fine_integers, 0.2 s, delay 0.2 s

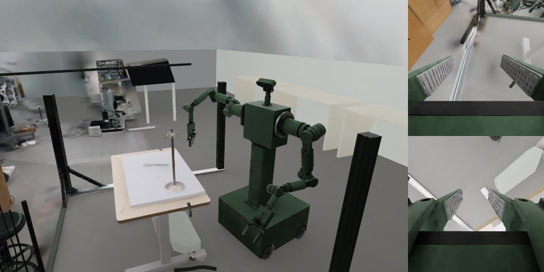R 306 -674 46, 0 0 -100, 82 57 0, 52. L 603 437 -125, 74 3 -67, 2 -100 -3, 85. Base. Camera 1540 1346 994, -53 -78 -34, -83 56 0
30631,-67422,4610,-14475,-27838,24,5193,60308,43708,-12521,-28456,-102,-12555,8520,0,0,0

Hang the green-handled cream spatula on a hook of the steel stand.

30637,-67435,4626,-14458,-27846,27,5258,60309,43706,-12523,-28456,-101,-12553,8520,1933,-78,396
